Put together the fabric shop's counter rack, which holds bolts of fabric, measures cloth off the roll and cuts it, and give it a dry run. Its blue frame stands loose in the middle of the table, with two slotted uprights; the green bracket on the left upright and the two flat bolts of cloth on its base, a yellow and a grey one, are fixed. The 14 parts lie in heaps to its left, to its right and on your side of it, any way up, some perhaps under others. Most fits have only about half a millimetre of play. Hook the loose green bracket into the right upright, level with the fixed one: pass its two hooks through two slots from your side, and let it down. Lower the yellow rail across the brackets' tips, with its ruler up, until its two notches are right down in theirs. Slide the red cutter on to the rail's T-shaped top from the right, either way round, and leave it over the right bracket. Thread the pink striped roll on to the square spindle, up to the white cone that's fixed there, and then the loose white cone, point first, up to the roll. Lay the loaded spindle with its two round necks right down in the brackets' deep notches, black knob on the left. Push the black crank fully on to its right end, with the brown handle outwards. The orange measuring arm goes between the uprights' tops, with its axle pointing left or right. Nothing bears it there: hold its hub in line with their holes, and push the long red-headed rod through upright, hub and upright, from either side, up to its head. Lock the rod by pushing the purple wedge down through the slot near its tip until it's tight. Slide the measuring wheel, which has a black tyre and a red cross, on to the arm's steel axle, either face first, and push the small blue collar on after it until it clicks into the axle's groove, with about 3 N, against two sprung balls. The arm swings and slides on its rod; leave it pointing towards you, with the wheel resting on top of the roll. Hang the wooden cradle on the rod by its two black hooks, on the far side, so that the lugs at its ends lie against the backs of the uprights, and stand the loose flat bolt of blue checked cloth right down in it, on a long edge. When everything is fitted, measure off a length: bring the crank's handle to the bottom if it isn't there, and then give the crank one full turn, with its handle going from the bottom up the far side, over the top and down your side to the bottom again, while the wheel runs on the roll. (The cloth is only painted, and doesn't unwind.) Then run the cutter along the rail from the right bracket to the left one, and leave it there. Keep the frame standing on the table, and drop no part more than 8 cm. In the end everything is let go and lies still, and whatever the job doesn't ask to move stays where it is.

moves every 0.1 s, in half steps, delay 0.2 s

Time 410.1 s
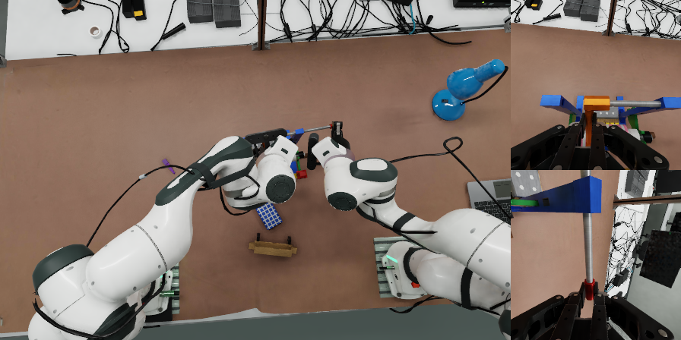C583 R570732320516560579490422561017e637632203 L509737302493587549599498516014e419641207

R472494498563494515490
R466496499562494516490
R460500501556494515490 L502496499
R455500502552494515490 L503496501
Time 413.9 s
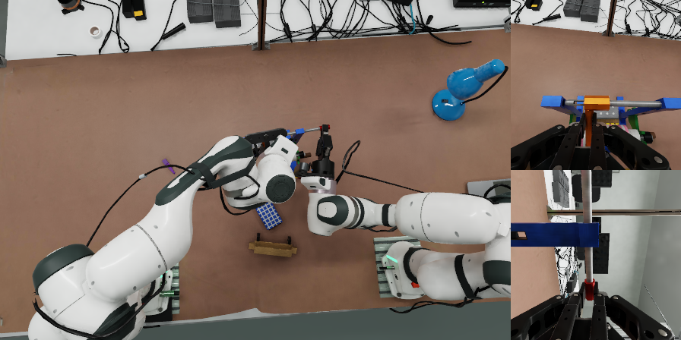C583 R561731318508499600501400499016e631640230 L509737303493587550599498516014e419641207

R494498499 L497502499
R493498497 L497502499
R493498497 L499500498
R493500497 L498498497
R493500497 L497498499
R491500497 L498498501
R491500497
R491500497 L498500501
R489500495 L498502501
R489500495 L499502498
R488500496 L501500497
R488500496 L501498497
R488500496
R488500496 L500496500
R488500493 L502498499
R488500493 L505500497
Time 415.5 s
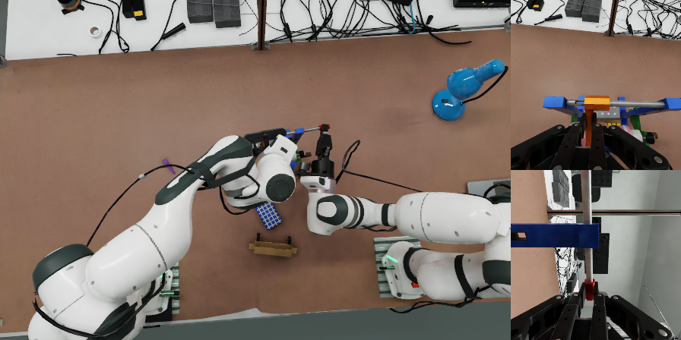C583 R561731319509499600501400499016e631640230 L508737303492587549599499517014e419641207

R487500492 L505500497
R485500493 L507500495
R484500491 L507500495
R482500491 L507500495
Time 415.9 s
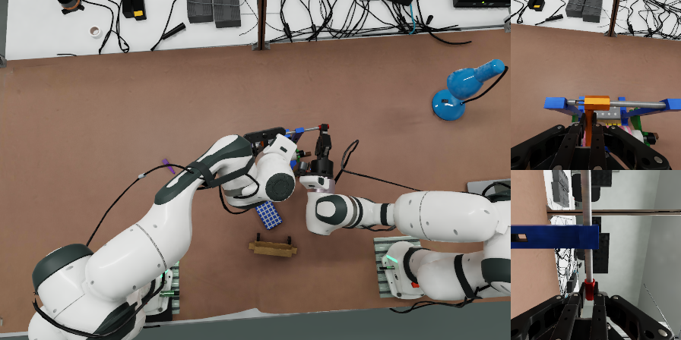C583 R560731319509499600501400499016e631641231 L508737303492587549599499517014e419641207

R483500490 L507500495
R483500490 L507500495
R483500490 L507500495
R483500490 L507500495
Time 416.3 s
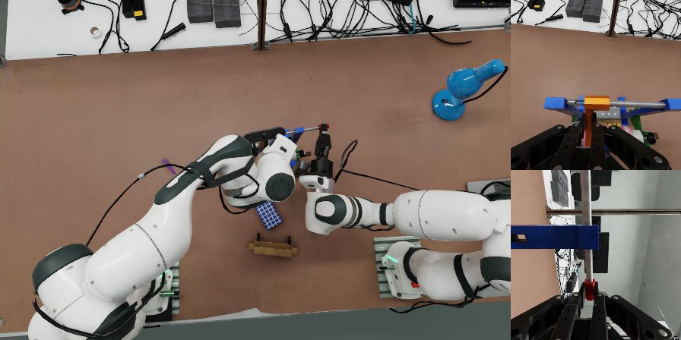C583 R560731319510499600501400499016e631641231 L508737303492587549598499517014e419641207

R483500490 L507500495
R483500490 L507500495
R485500489 L505500497
R488500489 L505500497
R490500490
R496500491
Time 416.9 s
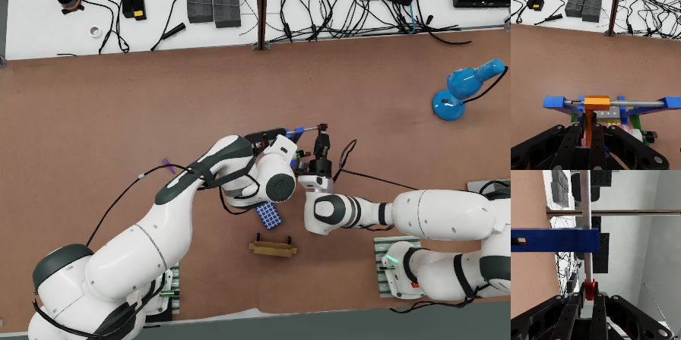C583 R559731319509499600501400499016e630641232 L509737303492587549599499517014e419641207

R499500491
R503500493
R503500493
R503500493
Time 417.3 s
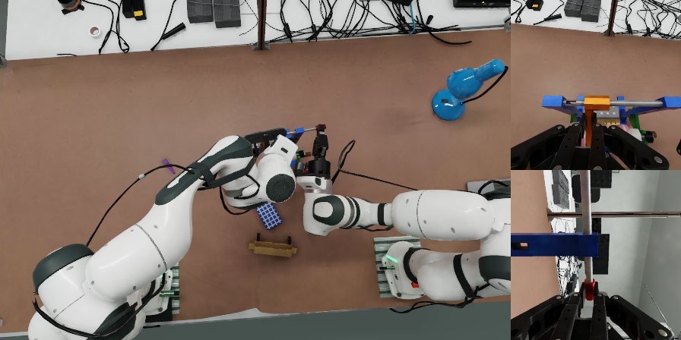C583 R558731318509499600501400499016e630641232 L509737303493587549599499516014e419641207

R503500493
R504500495
R504500495
R504500495
R504500495
R505500497
R506500498
R507500500
R507500500
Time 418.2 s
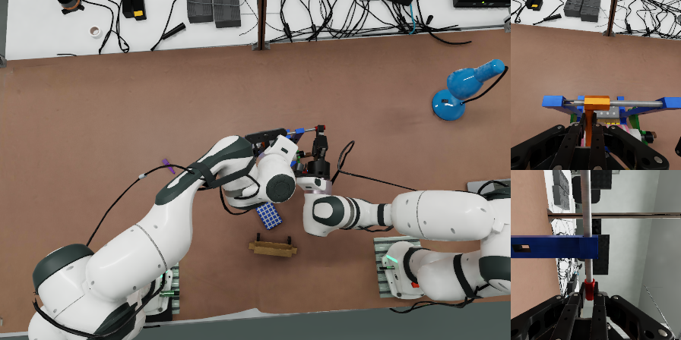C583 R557731318508499600501400499017e630641232 L509737303493587549599499516014e419641207

R498500497
R488500496
R472500495497500499490
R458500492
R449500493
R443500495
R444500500497502502490 L497500502
R449500503 L497498502
R458500507 L495498503
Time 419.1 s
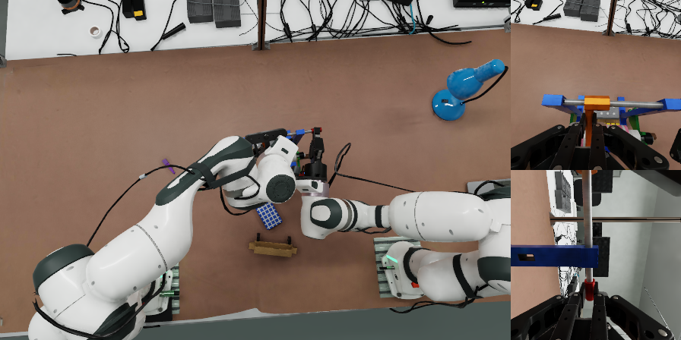C583 R554731316507500600500400500016e629642232 L509737302493587549599499516014e420641207

R464500508 L497498502
R468500510 L497498502
R470500509 L498498504
R471500510 L498498504
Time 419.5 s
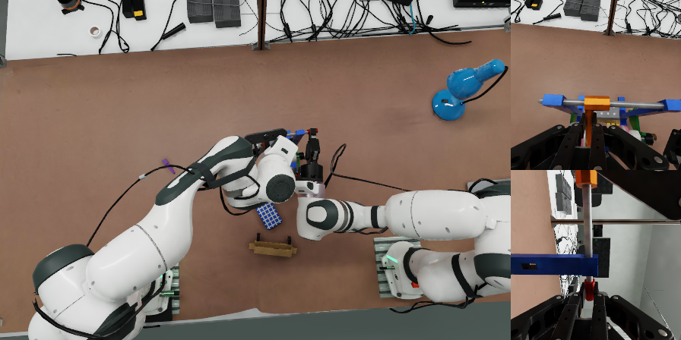C583 R550731315507501600501400501016e628643233 L509737302493587549599499516014e420641207

R472500509 L498498504
R474500511 L498498504
R474500511 L498498504
R478500510 L498498504
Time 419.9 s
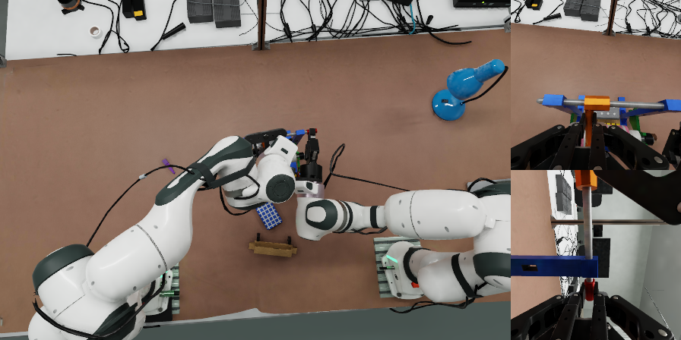C583 R550731315507501600501400501016e627643234 L509737302493587549599499516014e419641207

R489500512
R495500513
R495500511
R497500509
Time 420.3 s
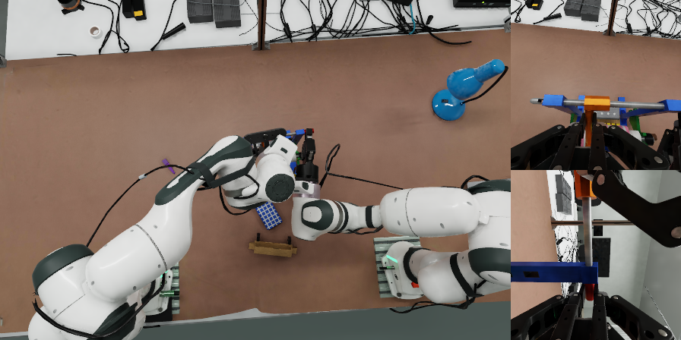C583 R547731315508501600501400501016e626645236 L509737303493587549599499516014e419641207

R498500508
R498500508
R498500508
R498500508
R498500508
R498500508
R499500506
R501500504
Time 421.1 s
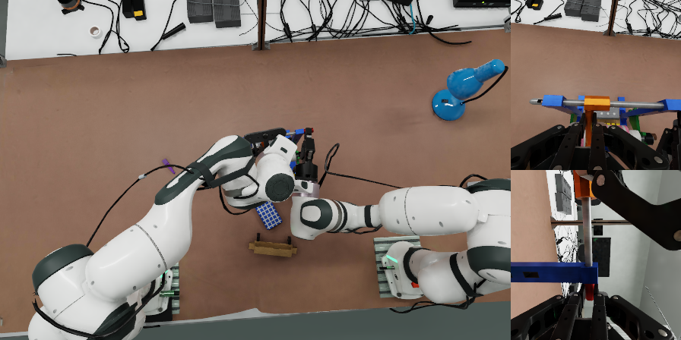C583 R547731315509501600501400501016e626645236 L509737303493587549599499517014e419641207

hold
hold
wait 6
R501500502500498500514 L502498499500500500523
R501500502500498500513 L502498499500500500524
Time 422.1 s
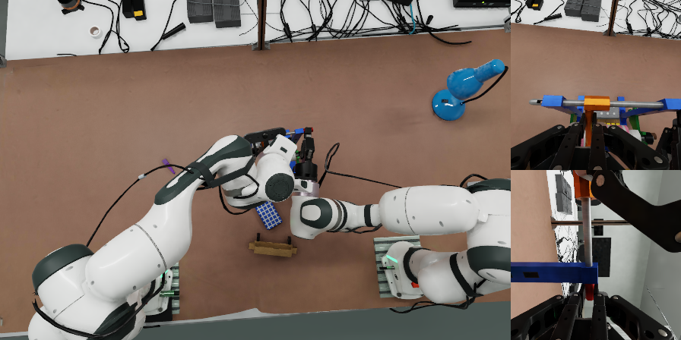C583 R546731316508501600501400501016e626645236 L509737303493587549599499517014e419641207

R501500502500498500513 L503498498500500500523
R510500500499502498506 L498504497498500501513
R512504497 L491514494
R511504495 L488516493
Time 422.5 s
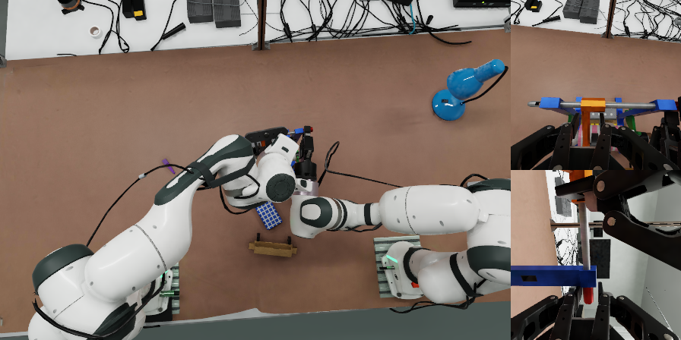C583 R545730317507501600502400501030e626645236 L510735303494586550599498516037e419641207

R511504495 L488516493
R511504495 L491514494
R511504495 L495512493
R511504495 L498506497
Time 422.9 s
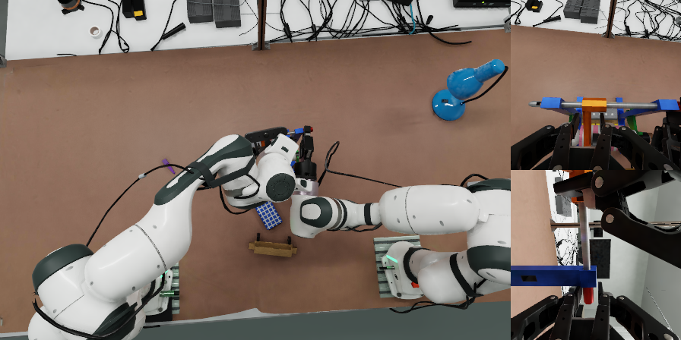C583 R545730317507501600502400501030e626645236 L509735303493586550599499516037e419641207

R511504495
R509502477 L502486492
R506500459 L503472483
R503494430 L502448467
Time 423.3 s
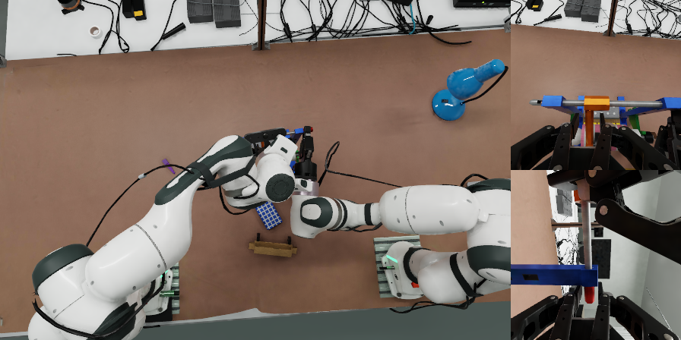C583 R546731316507502600501400502030e626645236 L509737303492587549599499516037e419641207

R506486409501504502500 L499424452
R530468416489502505500 L458440439488490503500
R551452433480502509500 L415466432476484507500
R567438464474500511500 L372506437465478509500
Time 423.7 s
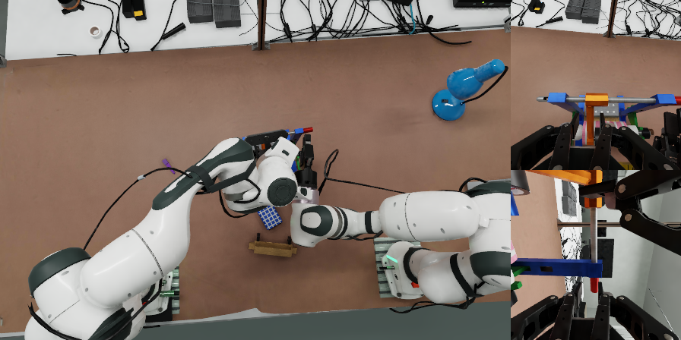C583 R546732310507504600500400504030e626644235 L509733301492586550599500516037e418640205

R580424486475500510500 L347538443458476507500
R591412498471500508500 L333556454456474503500
R594404496466500511500 L328564461454474500500
R585394497459500514500 L329564469455474494500
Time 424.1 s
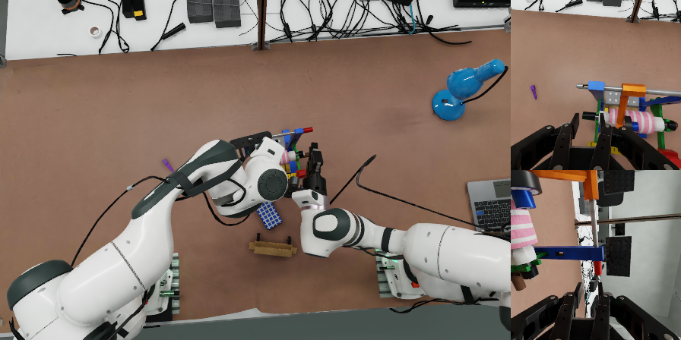C583 R552731301507527596505404527030e633634208 L492732291482593533596510526037e412636200

R575390497452500518500 L334564473456476492500
R551406497443500522500 L339564484458476488500
R533428499435498522500 L343566491460476484500
R500452507423496521500 L350568504463476477500
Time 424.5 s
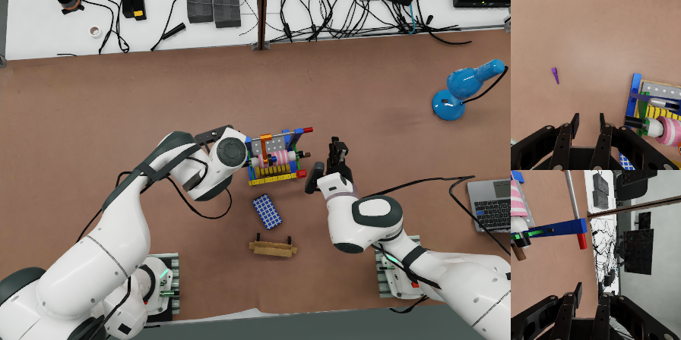C583 R566718302506550586510414549030e641634177 L466743289478597508592518535037e406635199

R472468516413496521500 L353570511464474476500
R429478531404496520500 L358572527468474471500
R390492544398496517500 L365578539471474472500
R353512557401494515500 L371584552474476469500
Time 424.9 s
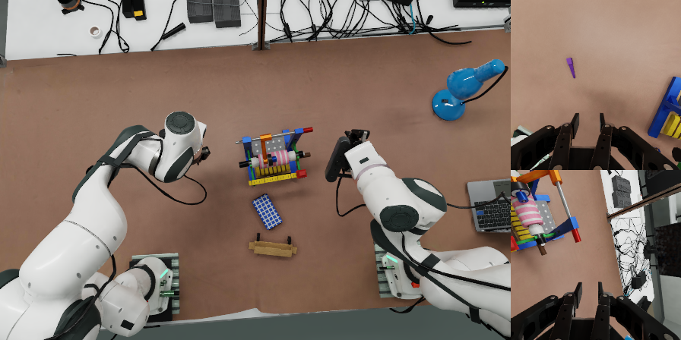C583 R571706302497578563519438576030e653633178 L440753289487598486589518542037e401635202

R331528568404494512500 L375590561476476468500
R326540571415494510500 L381590574480476468500
R329544569422494507500 L382588586483476468500
R350542557437494504500 L398578584487478470500
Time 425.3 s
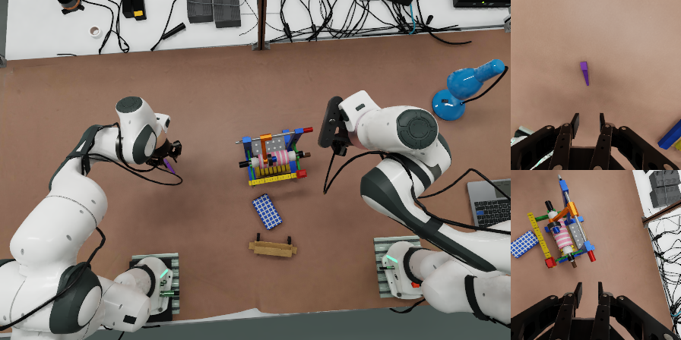C583 R556701306486596523523480595030e646631201 L418765294504596472586511550037e398638212

R372536547449494503500 L414570580489480474500
R397530534461494503500 L445562564492484481500
R417524520467494501500 L469556550495488486500
R444522510477496499500 L495548532499494491500
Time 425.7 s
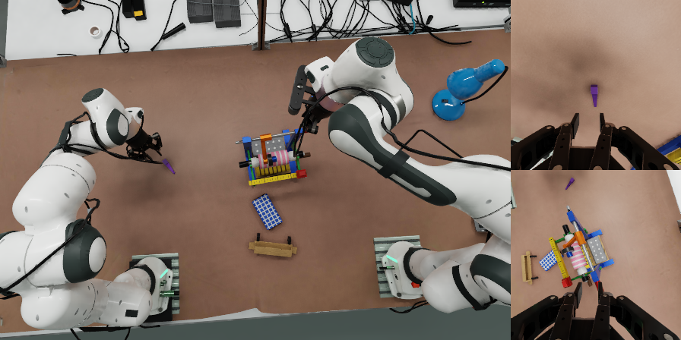C583 R537704314481598495522509597030e630639227 L400777302521592467581503558037e395645227

R462522504483498497500 L510540518501496494500
R476524497488498496500 L512524514
R484526491489500495500 L511512517
R488528489489500495500 L508504519
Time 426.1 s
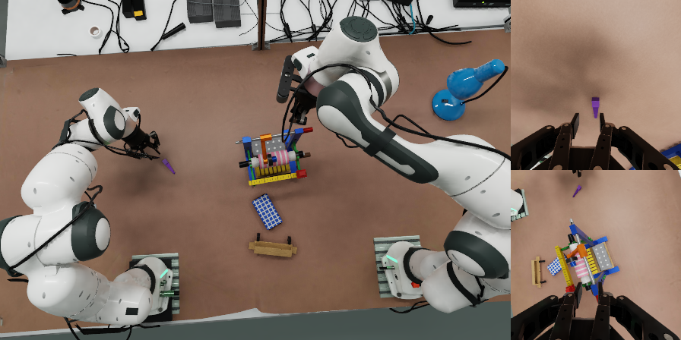C583 R530704317479597488520516597030e624646237 L398785304525590464580501560037e394651235

R488530489488500493500 L508502519503496498500
R488528493491500494500 L505502518
R489522502495502496500 L505502518
R493514507 L504502517
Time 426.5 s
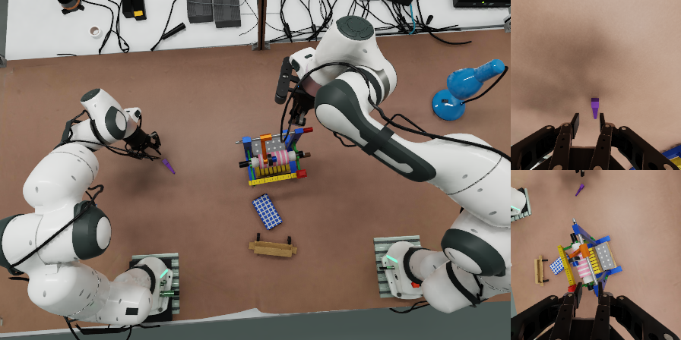C583 R529705316480597485519519596030e623648238 L398785304526590464580501560037e394651235

R499502506 L502504513
R504494502 L498504508
R506490498 L498504504
R505492497 L497504502
